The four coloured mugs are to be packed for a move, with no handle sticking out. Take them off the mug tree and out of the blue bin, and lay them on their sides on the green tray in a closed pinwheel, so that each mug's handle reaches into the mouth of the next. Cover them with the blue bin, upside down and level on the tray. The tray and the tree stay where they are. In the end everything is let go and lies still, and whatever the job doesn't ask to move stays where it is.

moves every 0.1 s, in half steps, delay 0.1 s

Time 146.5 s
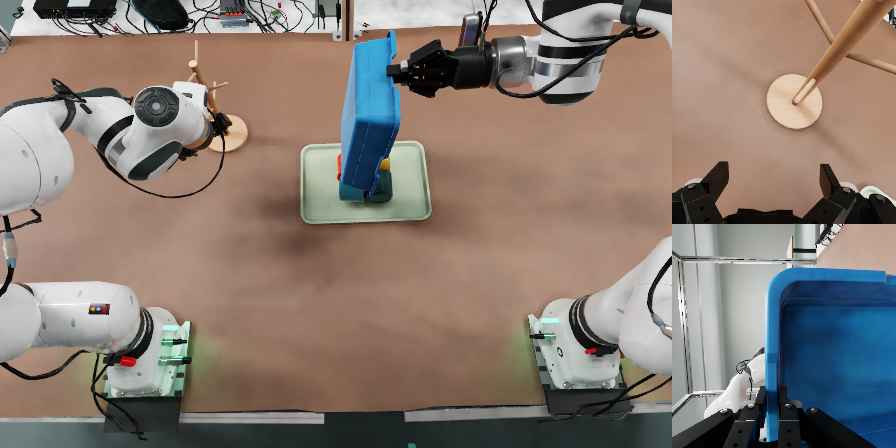C569 R518654384400504500504600500015e636594293 L417717391492591542580481557089e385592275

R426498505499496542490 L494470506510502502500
R440508507501496532490 L494470506510502502500
R454504507502496526490 L494474506508502502500
R464492505502496524490 L494480504506502502500
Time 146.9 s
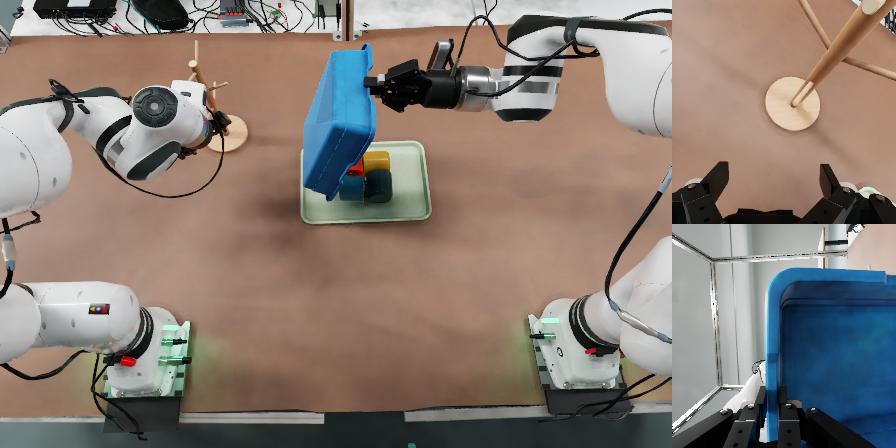C569 R509661385401488499488599499015e623597302 L416714392492589544580480557089e385592274

R474494502500496520490 L496490502
R482494500500498516490
R488490500500498512490 L502504500
R490484500502498512490 L504506502
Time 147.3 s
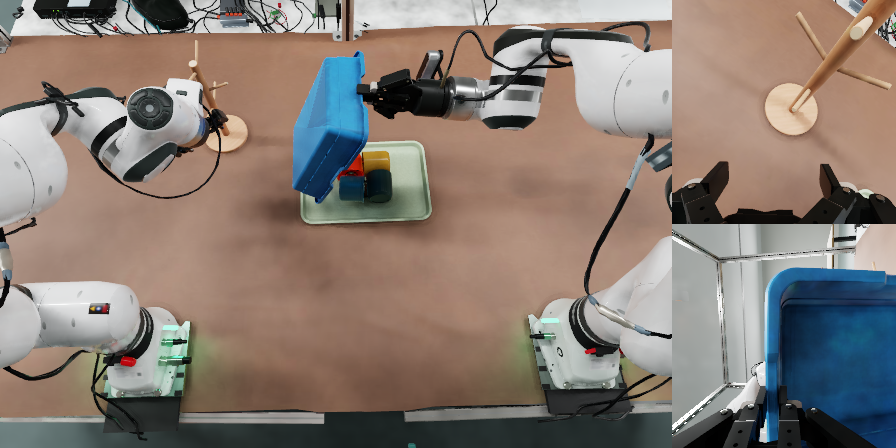C569 R506666385401484498484599499015e618599305 L415712391491589546580479556089e386592271

R492474500502498512490 L504506502
R492472500500498512490 L504504504
R494474500500498512490 L502504504
R494476500500498512490 L502504504
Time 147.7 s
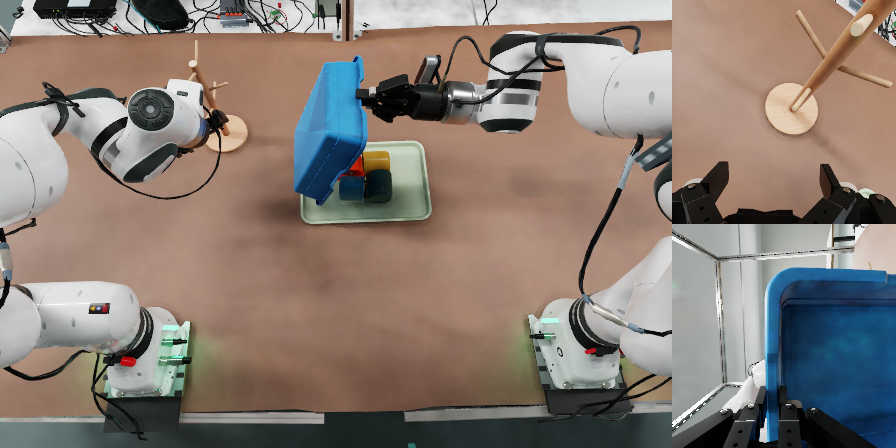C569 R506670385401484498484599499015e616601307 L415712391491588546581479556089e386592271

R494480500500498512490 L504504504
R494476500500500512490 L504504504
R492472500500500512490 L504504504
R492466500500498512490 L504504504
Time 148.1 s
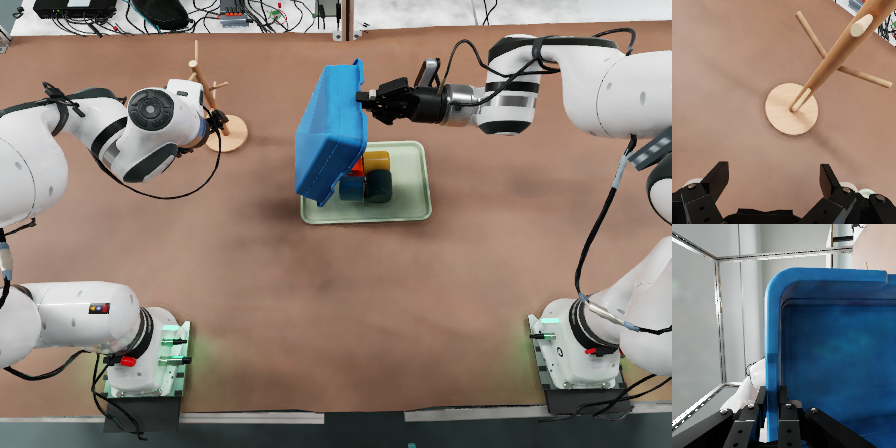C569 R506672385401484498484599499015e614601307 L415712391491588546581479555089e386592271

R492462498500498512490 L504504504
R492460498500498512490 L504504504
R492460498500498512490 L504504504
R494466498500498510490 L502502504
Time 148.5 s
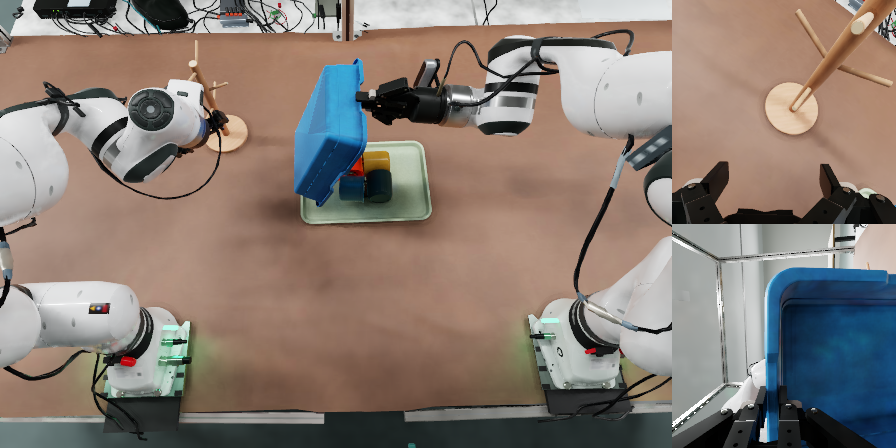C569 R506671385402483498483598499015e614601308 L415713391491589546581480555089e386592271

R496478498
R498488500
R500496500
hold
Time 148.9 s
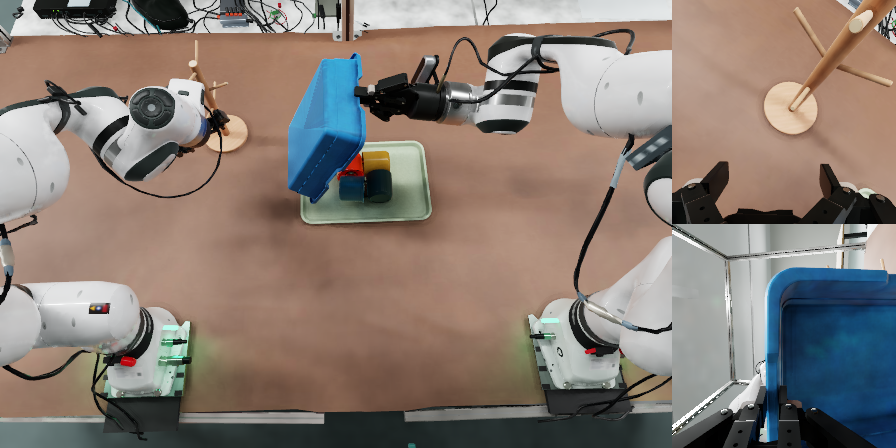C569 R505667385402479497479598500015e614601308 L416713392492589545581479555089e386592272

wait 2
R502514496
R502528494
R502546492
R502558490500498502490
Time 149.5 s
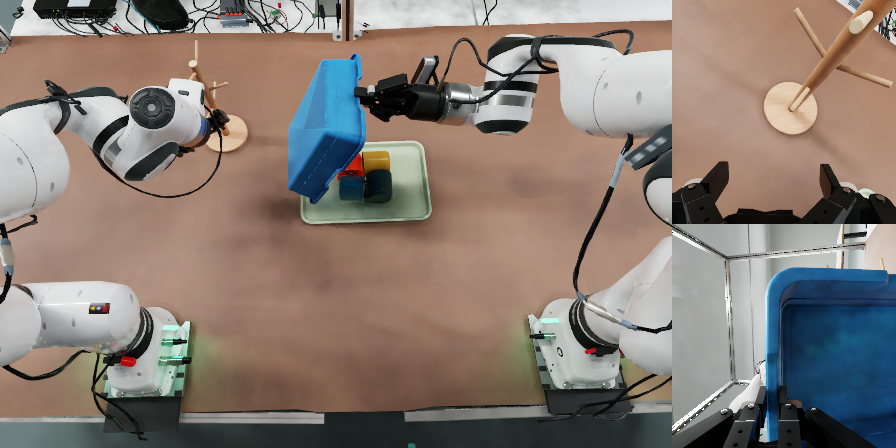C569 R505668385402479497479598499015e613602308 L416713392492589545581479556089e386592272

R504566488
R504570488
R504564490504498502490
R502558492
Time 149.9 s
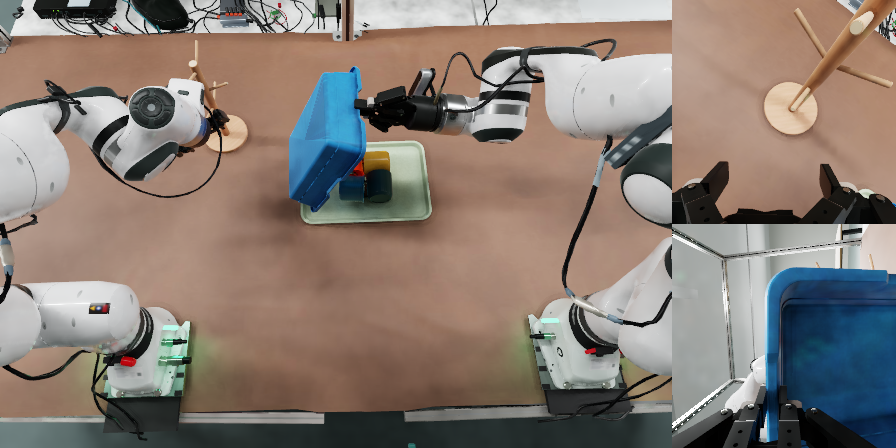C569 R505678383403478496478598497015e609605312 L416713392491589545580479556089e386592272

R502544494
R500536498
R498530498
R498526500
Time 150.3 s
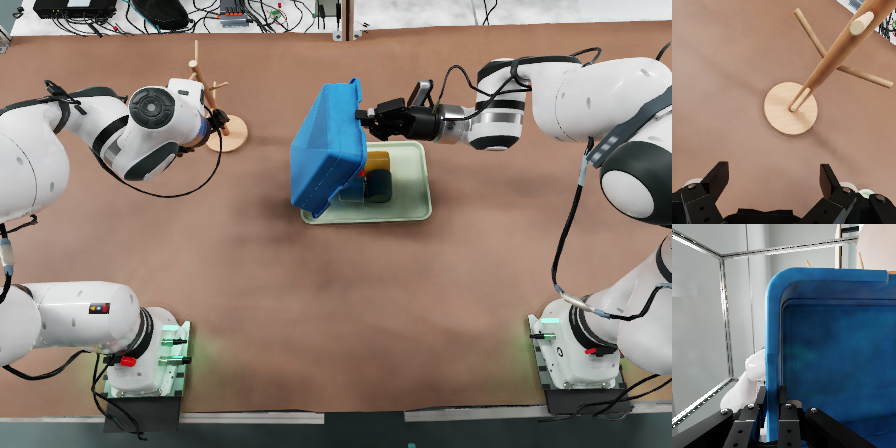C569 R506684383403478495478597497015e606608315 L416713392491589545580479556089e386592272

R498524500
R498522500
R498516500
R498512500
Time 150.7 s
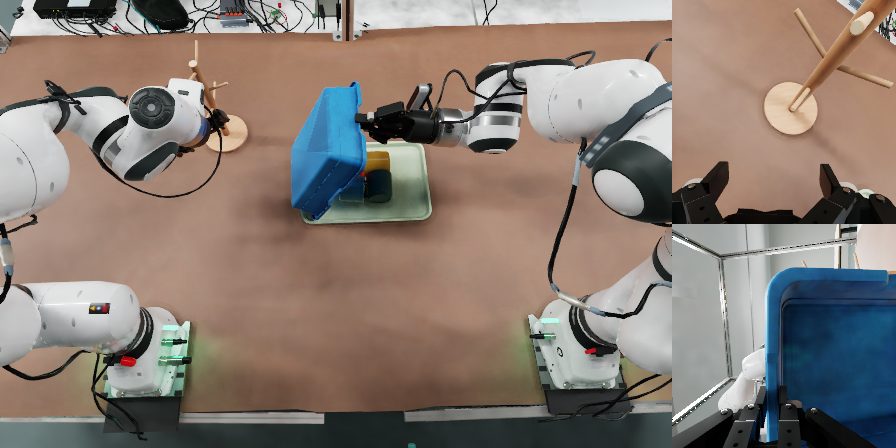C569 R506687383403478495478597497015e605609316 L416713392491589545580479556089e386592272

R498506500
R498504500
R498504500504500500514
R498504500504500500509
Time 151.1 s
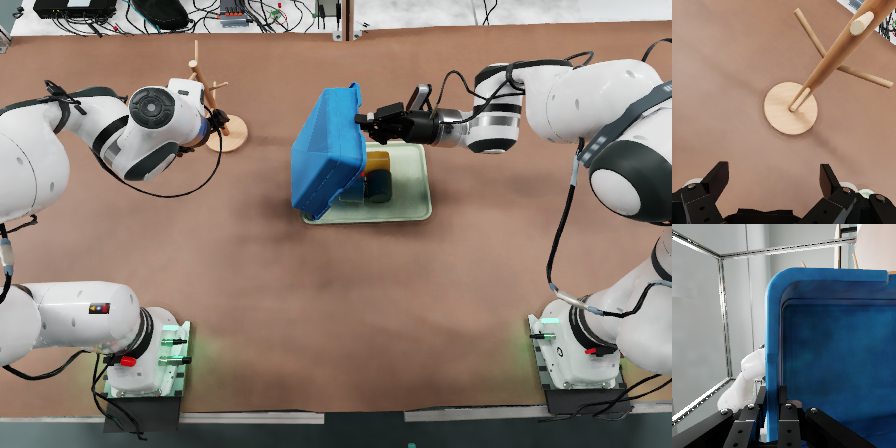C569 R506687383403478495478597498015e605610316 L416713392491589545580479556089e386592272

R498506498504500500509
R500508500
R500512498
R500510500
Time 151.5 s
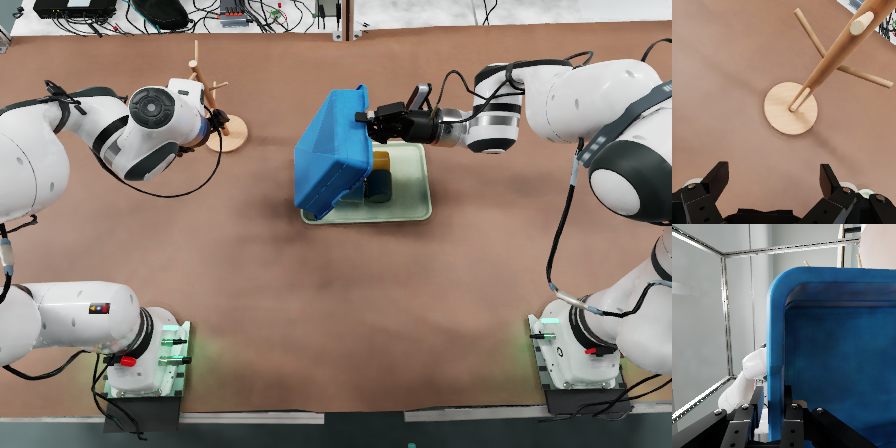C569 R506686383403477495477597499023e605610316 L416713392491589545580479556089e386592272

R500508500
R500506500
hold
hold
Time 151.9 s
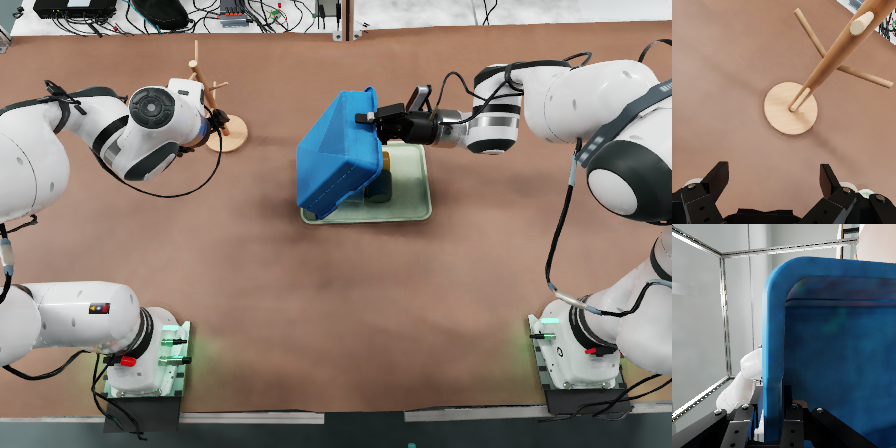C569 R506687383403477495477597499023e604610317 L416713392491589545580479556089e386592272

R500498498500500492500
R500496498500500486500
R502496498500500474508
R504490492501498464508
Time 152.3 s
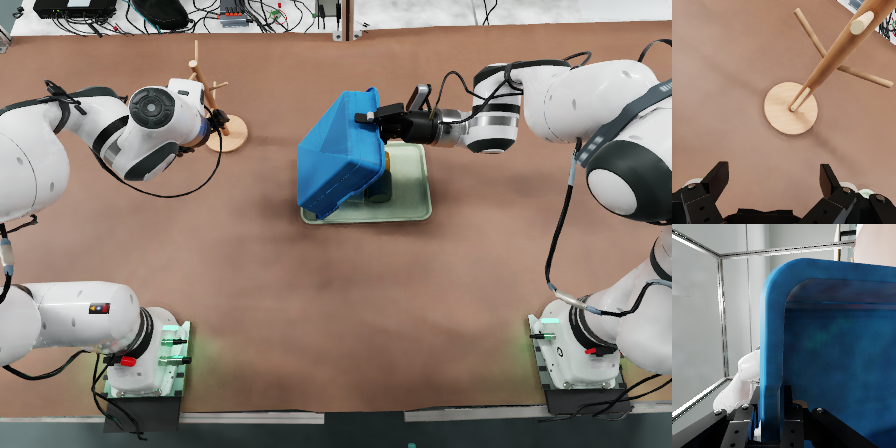C569 R506689384402480496480598500024e605610316 L416713392491589545580479556089e386592272

R510486486499496458522
R516482482499496456515
R528490482499498456528
R536502483499500456515
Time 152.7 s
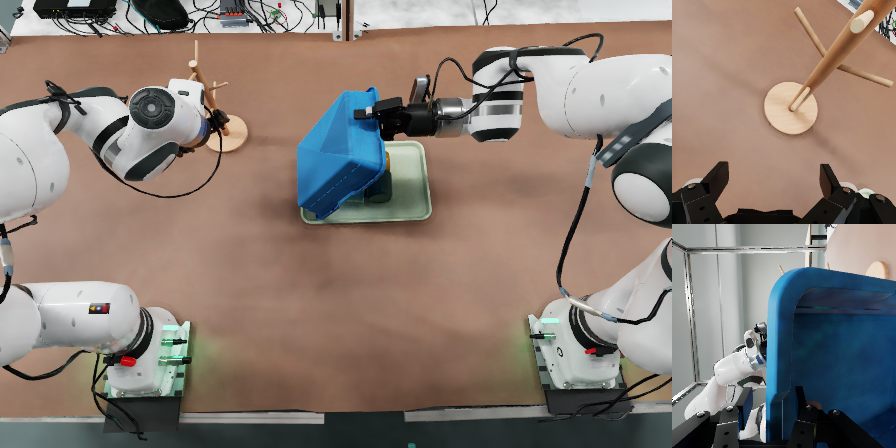C569 R505690385400501495501600501047e610605311 L416713392492589545581479556089e386592272

R550520483497500458527
R562532481497500458514
R572546481497500460523
R578552481497500464510
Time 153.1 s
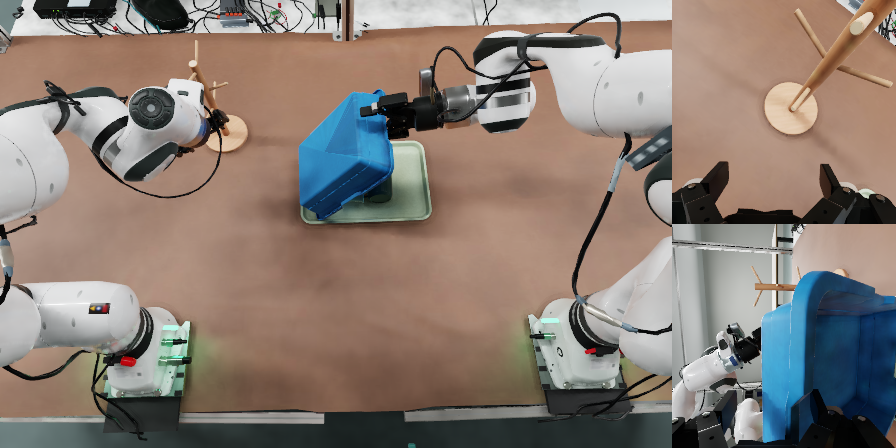C569 R511695386402522495522598502075e614601307 L416713392491589545581479556089e386592272

R578554479497500468514
R574552479496500472500
R558538479496500480500
R552528479496500484500
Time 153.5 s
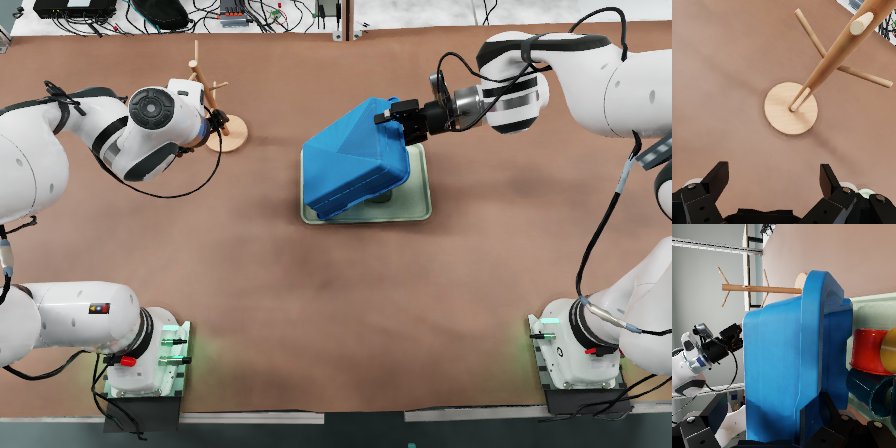C569 R520704386406535496535594502089e616600307 L416713392491589545581479556089e386592272

R546522479496500486500
R544520481496500486500
R540516483496500488500
R536510483496500490500
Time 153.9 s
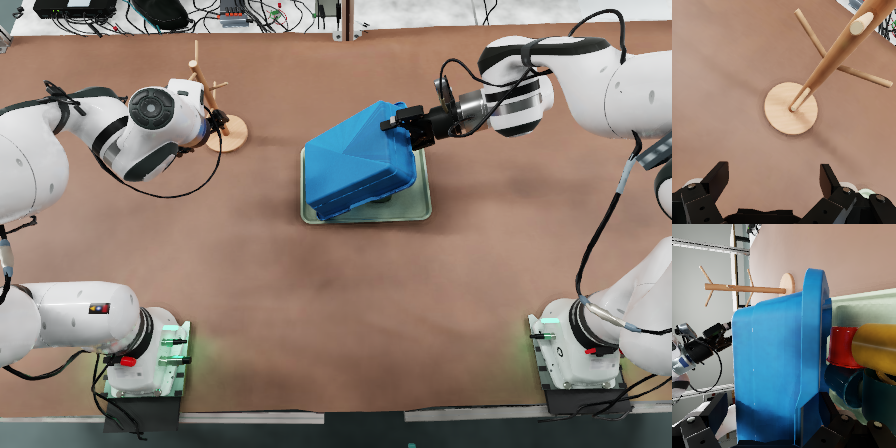C569 R524709385408540496540592502089e616600307 L416713392491589545581479556089e386592272

R532504485496500492500
R530504485496500492500
R530504485496500492500
R530506485496500492500
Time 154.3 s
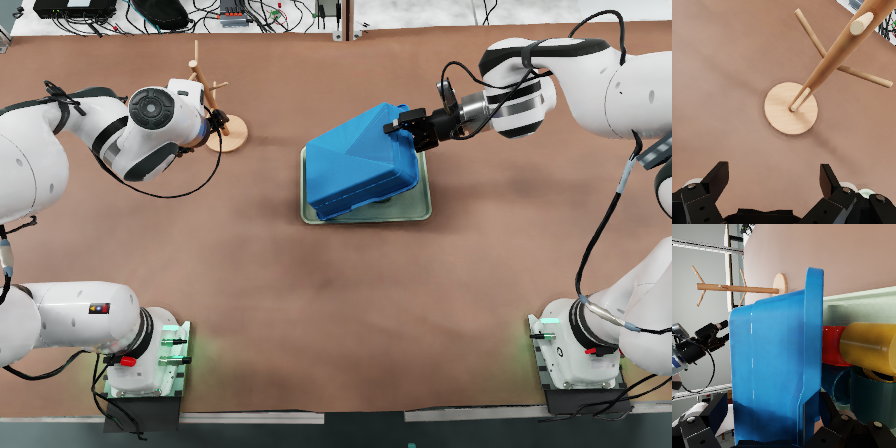C569 R526711385409542496542591502089e617600307 L416713392491589545581479556089e386592272

R530506485496500490500
R528502486498498492500
R524498486498498494500
R520494486
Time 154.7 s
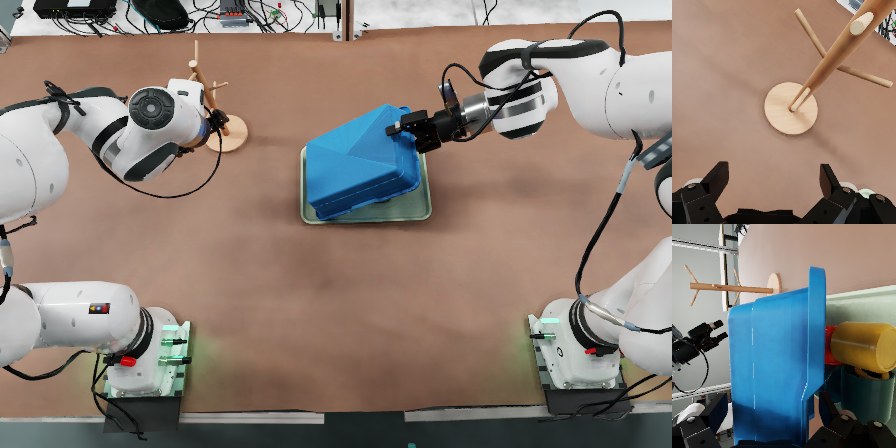C569 R527713385410544496544590502089e617600307 L416713392491589545581479556089e386592272

R518494486
R518492486
R516492486
R514490486
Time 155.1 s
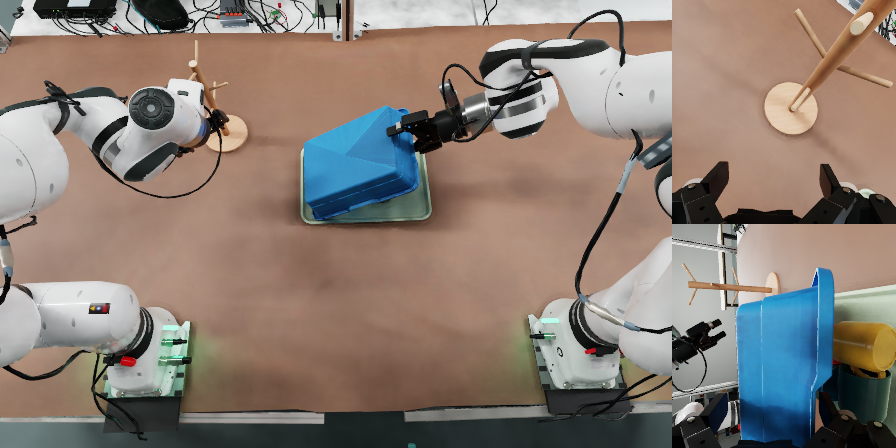C569 R528714385411545495545589503089e617600307 L416713392491589545581479556089e386592272

R510488490
R506488490
R504490494
R500494496
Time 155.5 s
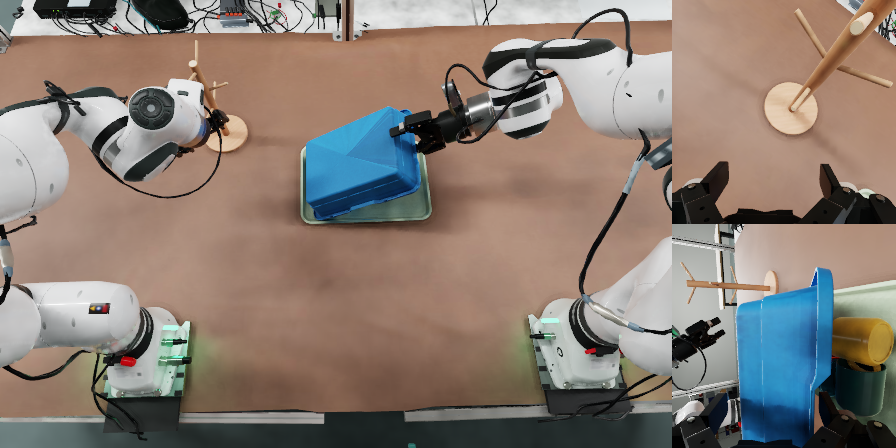C569 R530712384411545495545589502089e619599306 L416713392491589545581479556089e386592272

hold
R498504500
R498506502
R498506502
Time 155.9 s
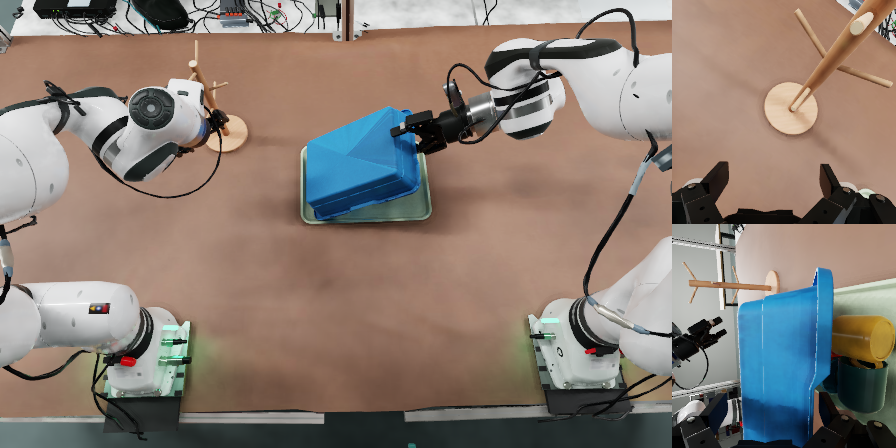C569 R530712383411545495545589502089e619599305 L416713392491589545580479556089e386592272

R498506502
R498506502
R498506502
R498504502
R498506502
R498504502
R498504502
R498504502
R498504504
R498504504
R498504504
R498504504
R498502504
R496500504
R496498504
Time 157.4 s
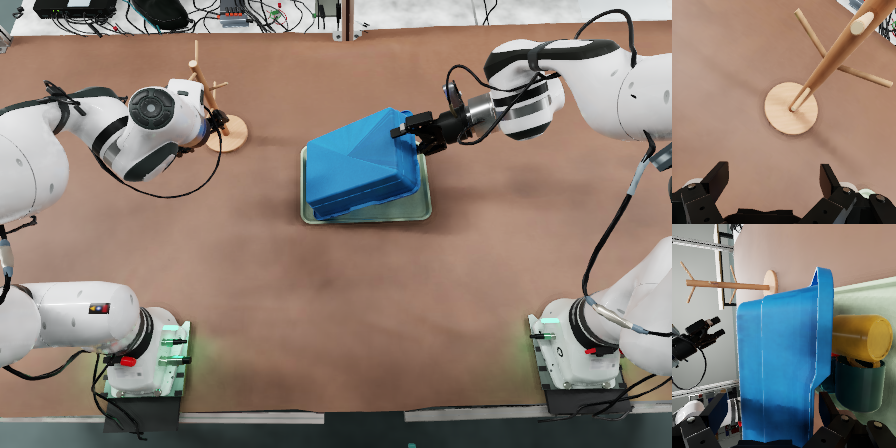C569 R530712383411546495546589502089e619599305 L416713392491589545580479556089e386592272

R498498502
hold
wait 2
R512514500500500500500
R524530500500500498500
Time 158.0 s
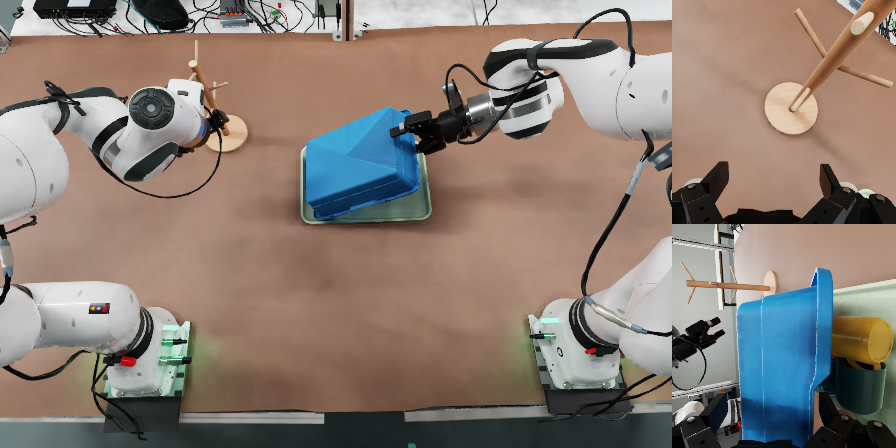C569 R530712383411546495546589502089e618599306 L416713392491589545580479556089e386592272

R540552501500500496500
R554566501
R562574501
R566574501500500506500
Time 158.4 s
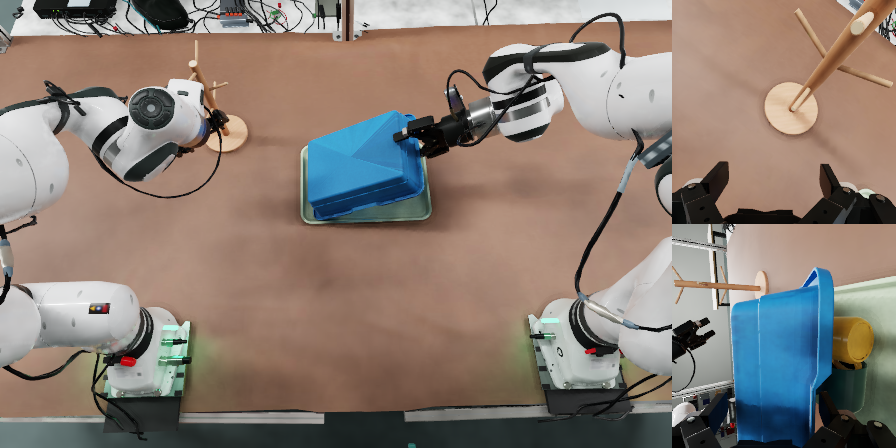C569 R535721384413549494548587502089e616601309 L416713392491589545580479556089e386592272

R562572501500502510500
R556568503500504514500
R548564505500504518500
R540560507502504518500
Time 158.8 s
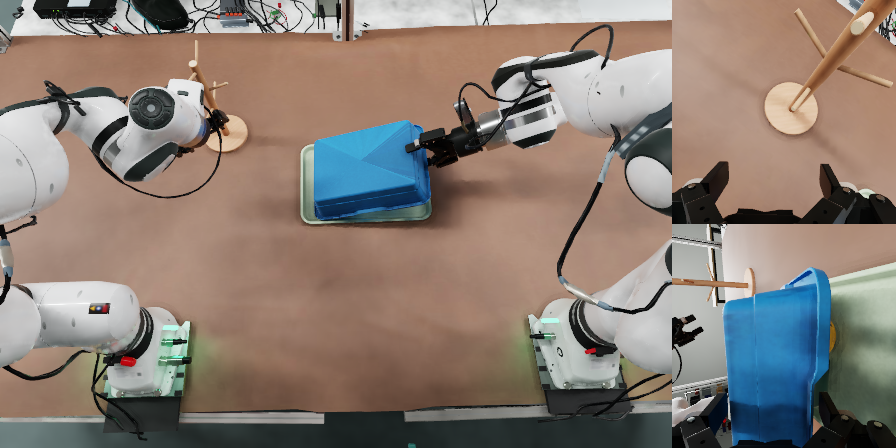C569 R542731383411546493546589501089e613605315 L416713392491589545580479556089e386592272

R532554509502506518500
R526550510502506518500
R518542512502506516500
R514540512502504514500
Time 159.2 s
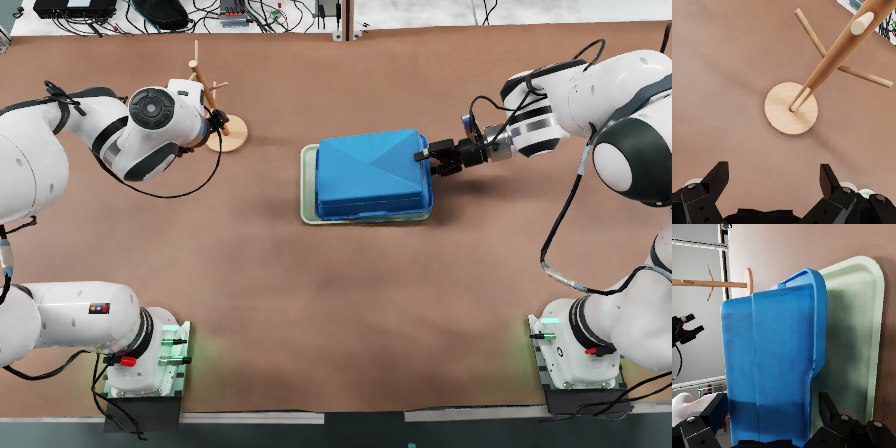C569 R548740382408539493539592500089e609612323 L416713392491589545580479556089e386592272

R514530514502504512500
R516520514504504510500
R518508514504506508500
R522500514504506508500
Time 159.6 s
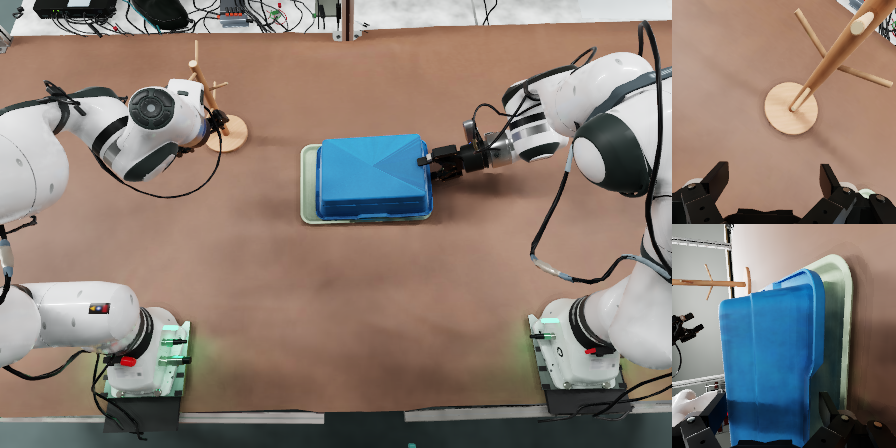C569 R551746383407536492536593501089e607616328 L416713392491589545580479556089e386592272

R524494512504506506500
R526492510502506506500
R528496508502504506500
R528498504502504504500
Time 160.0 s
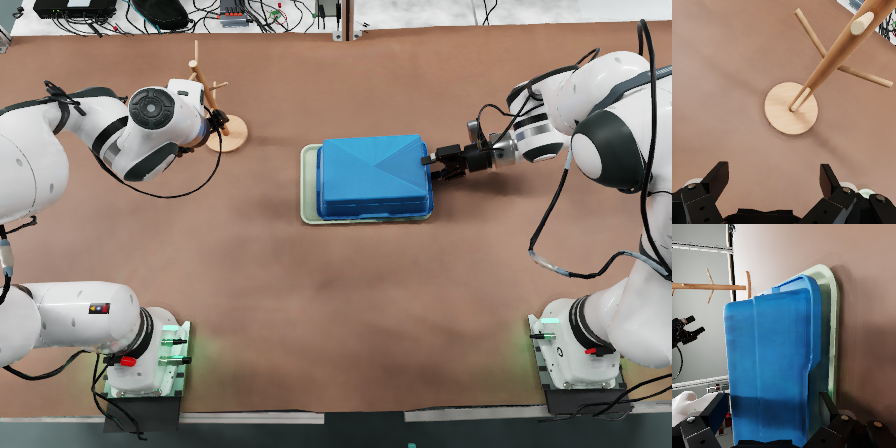C569 R553746384407535494535594500089e608617330 L416713392491589545580479556089e386592272

R534502501
R538502499
R544496497
R550494495
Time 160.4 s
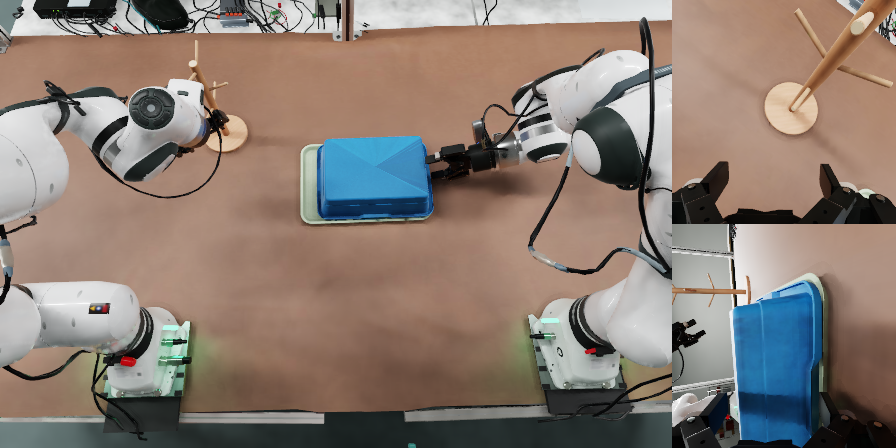C569 R556747385406535495535594500089e609618331 L416713392491589545580479556089e386592272

R556470493502500498500
R558446493502500496500
R554418491502500492500
R548390489502502490500
